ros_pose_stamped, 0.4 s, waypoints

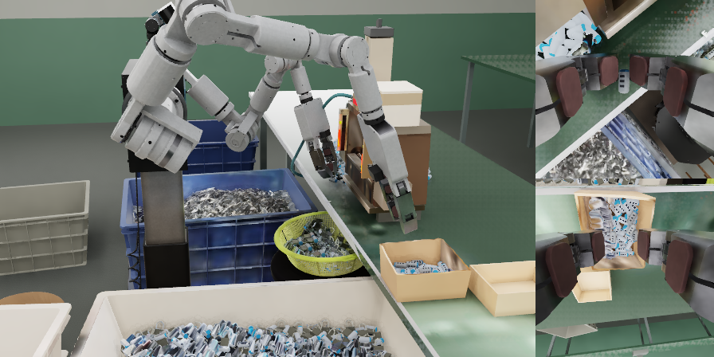R 597 -516 178, 35 8 -93, 0 100 9, 54. L 592 197 42, 28 -21 -93, -63 -78 -1, 17. Camera 84 -1769 769, 13 93 -34, 99 -14 0
right_pose: {position: {x: 0.5970, y: -0.5163, z: 0.1779}, orientation: {x: 0.005, y: 0.983, z: 0.044, w: 0.177}}
right_gripper: {position: 0.0536}
left_pose: {position: {x: 0.5917, y: 0.1966, z: 0.0417}, orientation: {x: 0.926, y: -0.331, z: 0.172, w: 0.054}}
left_gripper: {position: 0.0173}

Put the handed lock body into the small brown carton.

right_pose: {position: {x: 0.5972, y: -0.5163, z: 0.1780}, orientation: {x: 0.005, y: 0.983, z: 0.044, w: 0.177}}
right_gripper: {position: 0.0529}
left_pose: {position: {x: 0.5917, y: 0.1957, z: 0.0458}, orientation: {x: 0.926, y: -0.331, z: 0.173, w: 0.054}}
left_gripper: {position: 0.0169}
